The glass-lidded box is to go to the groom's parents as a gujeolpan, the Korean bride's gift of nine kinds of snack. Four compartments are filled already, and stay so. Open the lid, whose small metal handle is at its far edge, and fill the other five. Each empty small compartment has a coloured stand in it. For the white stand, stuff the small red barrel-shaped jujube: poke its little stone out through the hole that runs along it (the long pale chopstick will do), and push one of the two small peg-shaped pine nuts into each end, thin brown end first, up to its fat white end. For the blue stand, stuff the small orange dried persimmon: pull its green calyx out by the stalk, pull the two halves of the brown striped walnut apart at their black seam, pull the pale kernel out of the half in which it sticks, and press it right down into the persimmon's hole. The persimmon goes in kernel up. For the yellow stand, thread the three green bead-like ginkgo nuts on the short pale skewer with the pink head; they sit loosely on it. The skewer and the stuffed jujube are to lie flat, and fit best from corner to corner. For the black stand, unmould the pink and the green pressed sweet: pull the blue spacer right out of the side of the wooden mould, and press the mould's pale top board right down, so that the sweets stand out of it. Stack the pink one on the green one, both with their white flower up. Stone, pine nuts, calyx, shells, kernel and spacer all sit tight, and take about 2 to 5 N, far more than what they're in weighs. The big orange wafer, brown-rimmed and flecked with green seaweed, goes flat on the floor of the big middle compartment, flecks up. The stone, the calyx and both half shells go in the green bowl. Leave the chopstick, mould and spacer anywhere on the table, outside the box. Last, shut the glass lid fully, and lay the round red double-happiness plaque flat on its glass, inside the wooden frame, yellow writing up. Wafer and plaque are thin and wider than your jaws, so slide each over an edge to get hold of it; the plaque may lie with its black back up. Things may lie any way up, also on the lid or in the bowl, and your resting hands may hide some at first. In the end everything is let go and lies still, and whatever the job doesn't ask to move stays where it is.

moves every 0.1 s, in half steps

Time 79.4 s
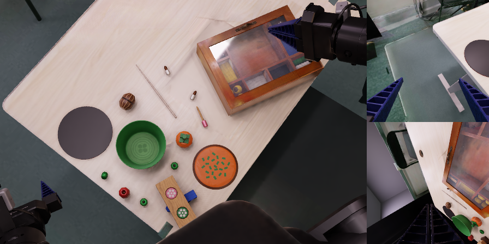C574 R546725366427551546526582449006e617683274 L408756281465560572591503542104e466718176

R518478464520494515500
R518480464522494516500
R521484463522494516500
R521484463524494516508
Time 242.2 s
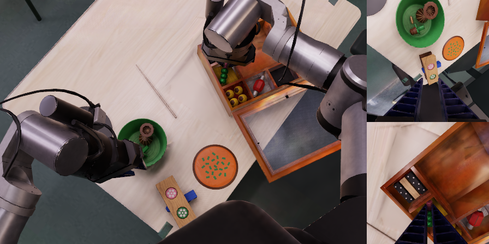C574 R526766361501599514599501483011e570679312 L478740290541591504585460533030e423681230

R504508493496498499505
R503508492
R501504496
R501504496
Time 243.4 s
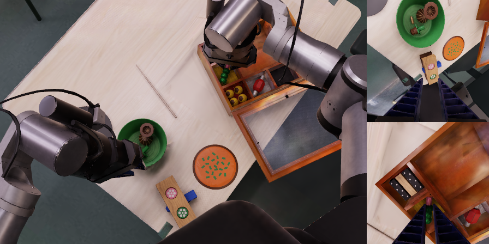C574 R527764360503599512599499483015e571679312 L477739290541591504585460533030e423681230

R476446477495492503540 L488502492
R455460445491482503540 L487502489
R438476406484472503537 L484502486
R429486384480466504517 L482502486
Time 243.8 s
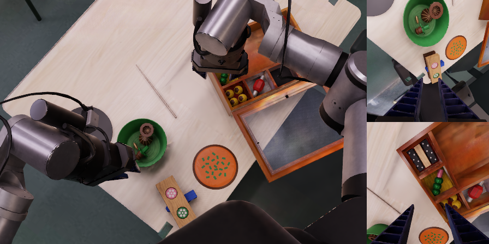C574 R520758350500600505600500494058e571677313 L474739289541591504585460533030e421681228

R429494369480464502506 L478504482
R436496367481466500500 L477502482
R445500362482466498500 L475502479
R451502362484468497500 L475502479
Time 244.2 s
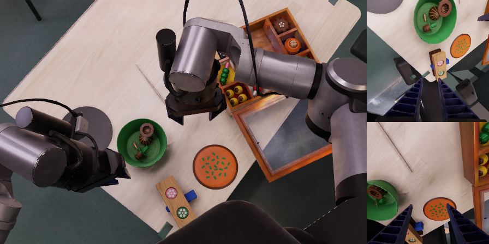C574 R506758319501599490598501520064e564682311 L468739285541591504585460533030e418681224

R458506360484468497500 L477502480
R460508358484468497500 L480502483
R466510360487468494500 L486502485
R471512360487468494500e435508487 L485502487e486488485
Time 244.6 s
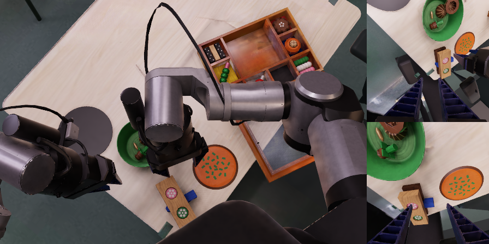C574 R498760289508598480591501541064e554688307 L464739282541591504585460533030e416680220

R478512389491474495500e444498492 L489502488e487488487
R486512422496480494500 L490502492
R492506461497490497500 L497502495
R499502491
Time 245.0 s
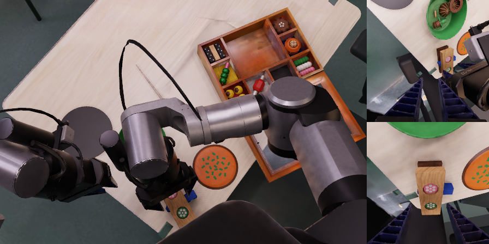C574 R496762275513596477586500552064e546688305 L463739281541591504586460533030e414679219

R501498504
hold
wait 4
R503512499
R505520497
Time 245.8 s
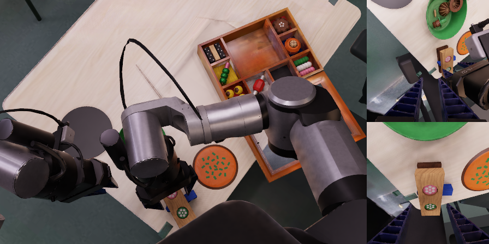C574 R496763276513596477586500551064e546688305 L463740280541591504585460533030e414679219

R507524498
R505518497e502490507
R503514497e499486508
R504512501
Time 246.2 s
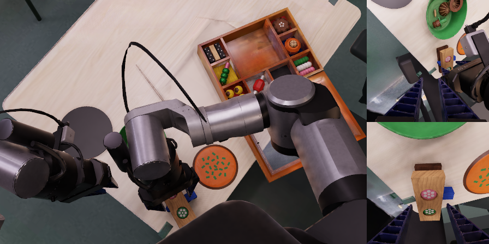C574 R496766275513596477586500551064e547687306 L463740280541591504585460533030e414679219

R503514499
R501514496
R502514494
R503512497
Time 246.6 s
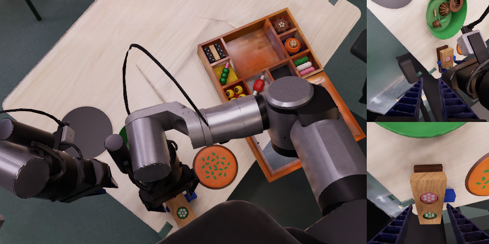C574 R497768275513596477586500551064e547688305 L463740280541591504585460533030e414679219

R503508499500502500460
R500504500500502500460e501492504
R500502500500500500460e498492506
R500502500500500500460
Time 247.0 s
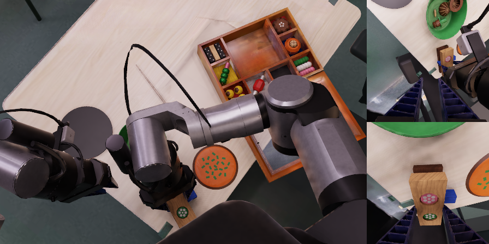C574 R497769275513596477586500551046e547687306 L463740280541591504585460533030e414679219

R502502501500500500460
R500502500500500500460
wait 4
R506476502500496500490 L504504501498496499500
R509452505500492500490 L506508500495490496500
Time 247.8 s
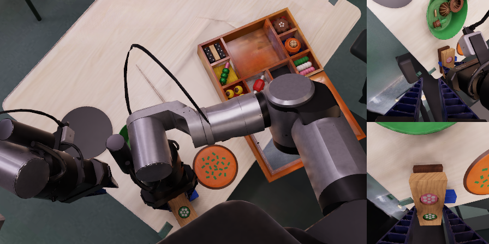C574 R498766275514596477585500552046e547686307 L463740280542591504584460535030e414679219

R525432521499470502490 L509512499491484495500
R540426532499452502490 L509516499489482494500
R543432535502444501490 L513518500488480492500
R538440532501444503490e501432530 L513518500488478492500
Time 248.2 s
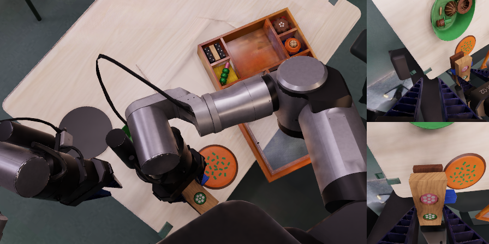C574 R506753281520596482563501578046e549678312 L465743280545589503577459549030e415681218

R534450526499444502490e497430528 L511518499487480494500
R530456529502444501490 L511518499487480494500
R527462521503442499490 L511518499487480494500
R522466518501444498490 L511518497487480494500
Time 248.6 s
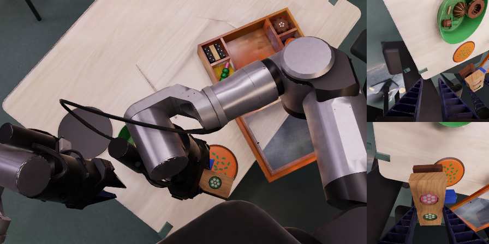C574 R512744286526596492526501596046e548667315 L467747280549587502567461563030e416684218

R516472514500444500490e486446510 L513518500487480494500
R513476513500444500490e486440510 L513518500485480493500
R510482514502442501490 L513518500485478493500
R506488508502444501490 L511520499485478493500
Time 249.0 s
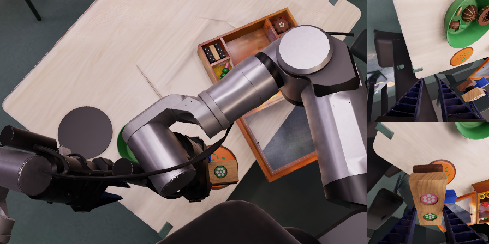C574 R514741289526596503486501599046e545659316 L469750280552585501555465576030e418686218

R501496504502444501490 L511520497485480493500
R496500501500442500490e472464497 L513518498487480496500
R493506496501444498490e466462493 L513518498487480496500
R488508498503444499490 L513518498485482493500
